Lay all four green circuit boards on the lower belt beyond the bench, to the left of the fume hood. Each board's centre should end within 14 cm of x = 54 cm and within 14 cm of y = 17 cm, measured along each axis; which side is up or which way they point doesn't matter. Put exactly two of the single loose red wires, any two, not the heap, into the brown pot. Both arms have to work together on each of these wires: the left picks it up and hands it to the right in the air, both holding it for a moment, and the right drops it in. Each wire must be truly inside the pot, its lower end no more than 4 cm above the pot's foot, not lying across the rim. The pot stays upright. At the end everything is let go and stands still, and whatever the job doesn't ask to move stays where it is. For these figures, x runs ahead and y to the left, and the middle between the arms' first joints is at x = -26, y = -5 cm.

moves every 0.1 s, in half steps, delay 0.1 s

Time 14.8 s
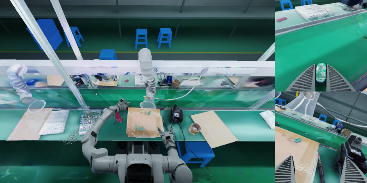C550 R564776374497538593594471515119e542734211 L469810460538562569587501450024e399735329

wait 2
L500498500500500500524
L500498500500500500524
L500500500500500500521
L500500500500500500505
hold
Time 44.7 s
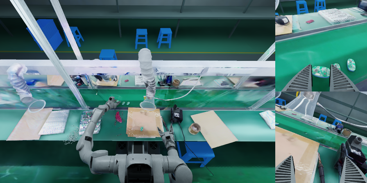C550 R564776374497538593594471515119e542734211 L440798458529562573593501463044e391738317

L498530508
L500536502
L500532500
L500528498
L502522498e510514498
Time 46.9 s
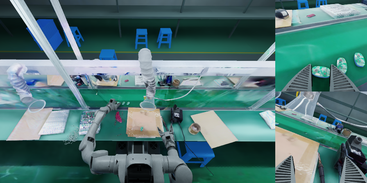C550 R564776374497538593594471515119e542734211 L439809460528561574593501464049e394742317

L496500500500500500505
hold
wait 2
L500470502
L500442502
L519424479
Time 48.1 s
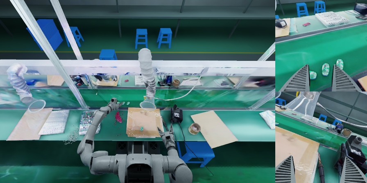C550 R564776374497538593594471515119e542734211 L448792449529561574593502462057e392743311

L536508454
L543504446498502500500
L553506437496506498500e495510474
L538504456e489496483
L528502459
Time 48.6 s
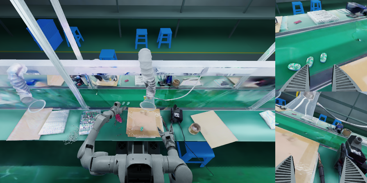C550 R564776374497538593594471515119e542734211 L457792437531561572592500460057e392747305

L541500448500502502500
L551504436500504500500
L538504456e491496482
L536506454498504500500e487490487
L537500450
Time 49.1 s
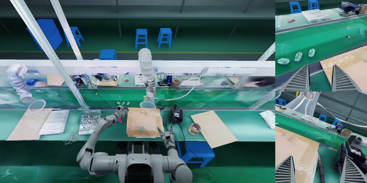C550 R564776374497538593594471515119e542734211 L466792426532561572591501459057e392749300

L549500438498504500500
L536504456e493496488
L534502458498504498500e487488489
L537498450
L549500438500504500500
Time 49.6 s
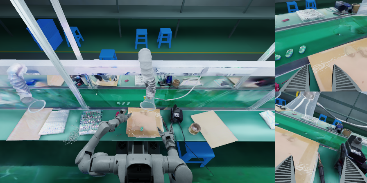C550 R564776374497538593594471515119e542734211 L475791415533561572590501457057e391749296

L538504454e494496492
L538504454e490490496
L538498452500504500500
L549498440
L534500458
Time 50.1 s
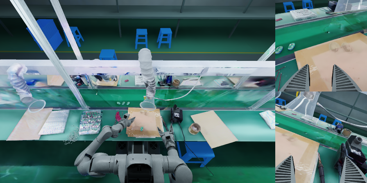C550 R564776374497538593594471515119e542734211 L485791402535561571589502455057e391750294

L536502454
L543500444498504500500e506506496
L553500435498506500500e506508496
L532496464
L534496462500504498500
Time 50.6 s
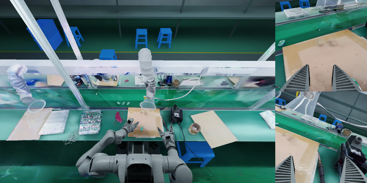C550 R564776374497538593594471515119e542734211 L494791390536562570588502453057e394754292

L543500446
L545500444
L534498460500502498500
L525506471
L521516473500502500500
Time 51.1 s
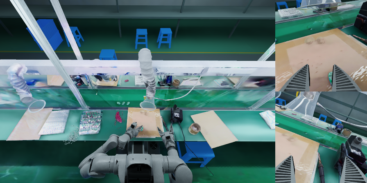C550 R564776374497538593594471515119e542734211 L503791380538561569587501451057e399758290

L519516475
L517514481
L515512483e515514479
L513508487498502500500e517516477
L511510485
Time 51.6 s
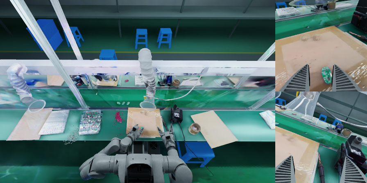C550 R564776374497538593594471515119e542734211 L506794375538561569587502450057e401760287

L508506490
L509508488
L509506488e509508480
L508506490e511510479
L508504490
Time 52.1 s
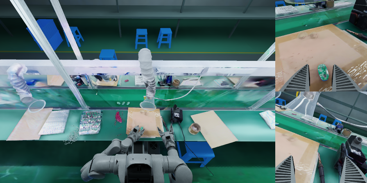C550 R564776374497538593594471515119e542734211 L508795373539562569587501450057e403762284

L504502494
L502502496
L502502496
L504500496
L504500496
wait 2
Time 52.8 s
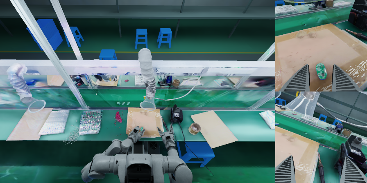C550 R564776374497538593594471515119e542734211 L508796372539562568586501450057e404763283

hold
L502508504
L504514508
L504514510
L504510510
L502508510
L502506510e507504488
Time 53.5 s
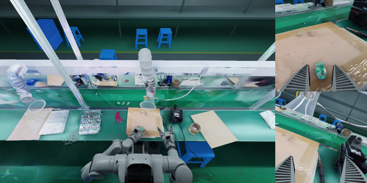C550 R564776374497538593594471515119e542734211 L509799373539562568586501449057e404763284

L504508510e509506486
L504512504
L500508502
hold
hold
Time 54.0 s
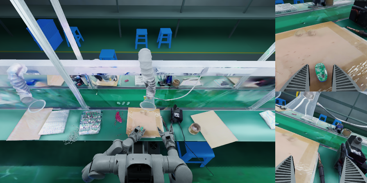C550 R564776374497538593594471515119e542734211 L510800375539562568586501449057e405764283

hold
hold
L500500502500500500460
L500500502500500500460
L500500502500500500462
L500500500500500500475
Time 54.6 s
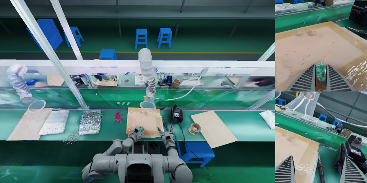C550 R564776374497538593594471515119e542734211 L510801375539562568586501450025e405764283

L500500500500500500476
L500500500500502500476
hold
hold
L498482498
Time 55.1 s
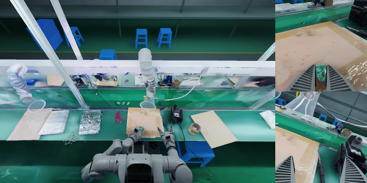C550 R564776374497538593594471515119e542734211 L510801375540562568586501449025e405763283

L496464494
L477458513502498498490
L460462532502496498490
L461474528e496498506
L460486534500498502490
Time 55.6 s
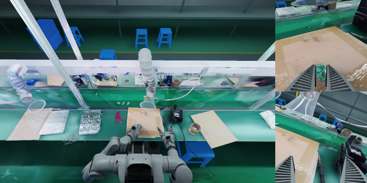C550 R564776374497538593594471515119e542734211 L504793379538561569587501451025e404763283

L458496544500498500490
L454500550500496500490e457466524
L471500529e463470524
L464498534
L456500546500496500490
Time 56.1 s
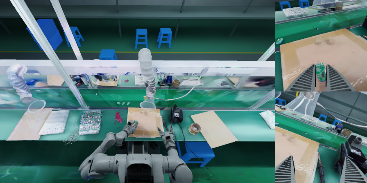C550 R564776374497538593594471515119e542734211 L494792388537561570588501453025e398758286

L449500554
L472500531e471468517
L468500530500498500490e469464519
L456500544500496502490
L447498553500494502490
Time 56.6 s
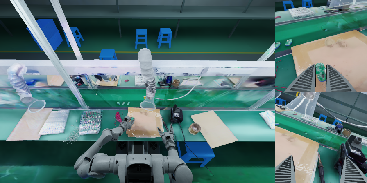C550 R564776374497538593594471515119e542734211 L484792398535562571590501455025e391751289

L470498531
L470498531e480472509
L460498544500498498490e475464513
L445496557502494500490
L466498532
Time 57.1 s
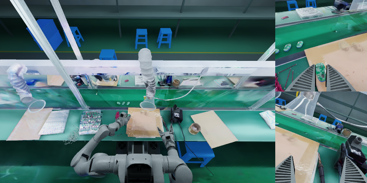C550 R564776374497538593594471515119e542734211 L474793409533562571591500458025e387745292

L466496534
L456498546500496500490
L443496557502494502490
L466494536
L466494536502496500490
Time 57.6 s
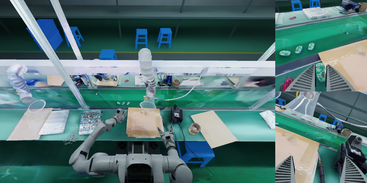C550 R564776374497538593594471515119e542734211 L464793419530562572592501461025e385741295

L456496548
L445494557502494500490
L464494536
L468496534
L458500544500498500490
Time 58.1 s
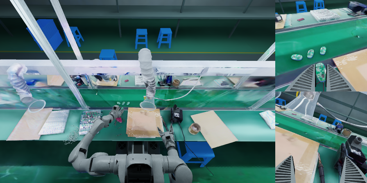C550 R564776374497538593594471515119e542734211 L454793428528561574593501464025e384738298

L445496555500494502490
L468494534
L468494534
L458502544500498500490
L445496555502494500490
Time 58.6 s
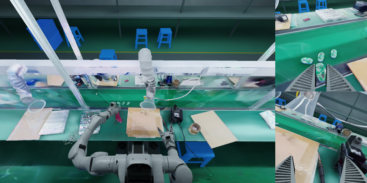C550 R564776374497538593594471515119e542734211 L445793438526562574594501466025e383735303

L466492534
L468494534
L458498546500496500490
L445492557502494500490
L470490537
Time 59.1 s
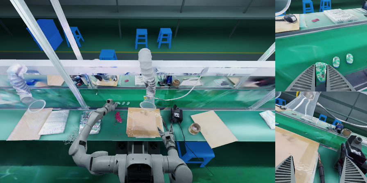C550 R564776374497538593594471515119e542734211 L434794449524562575595501469025e384732308

L472506533
L464526540500498500490
L458524544500494500490
L476508531
L493518516
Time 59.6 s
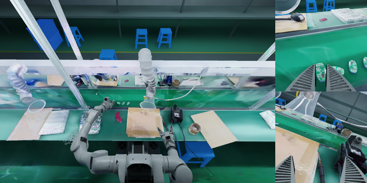C550 R564776374497538593594471515119e542734211 L425798458522562575596501472025e386731313

L498530508
L500532504
L500526502
L500524500
L500522500
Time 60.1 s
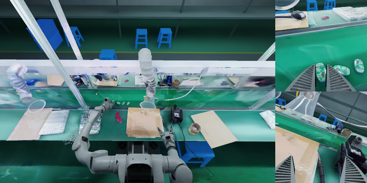C550 R564776374497538593594471515119e542734211 L423804460521562576596501472025e387732315

L502518500
L502514500
L502514500
L502514500
L502514500
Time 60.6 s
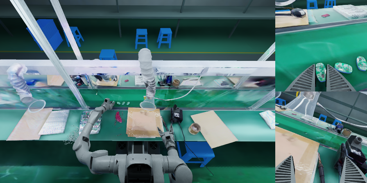C550 R564776374497538593594471515119e542734211 L423807460521562576596501472025e388733315

L502510500
L502504498
hold
hold
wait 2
R490498500504494494460 L500502500500500500540
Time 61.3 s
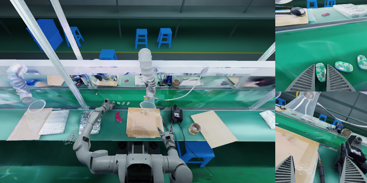C550 R564776374497538593594471515119e542734210 L423809460521562576596501472025e388734315

R480496501509488488460 L500500500500500500540
R470498499513480481460 L500472500500500502534
R464498498515476477460 L500444500500500502510
R460498498515474477466 L502428490500510504500
R460496500517474479490 L507428478500518510500
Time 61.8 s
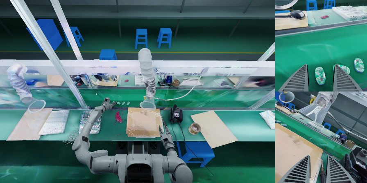C550 R557775375488529595587456525035e548733208 L424802459522562575596502471064e387731315

R474498499511484487500 L501452484500512508500
R472496501511484485500 L505476478500520510500
R466492502515478479500 L512488463499530514500
R460492502519474477500 L506482462501532518500
R458492502519474477500 L508484462501534520500
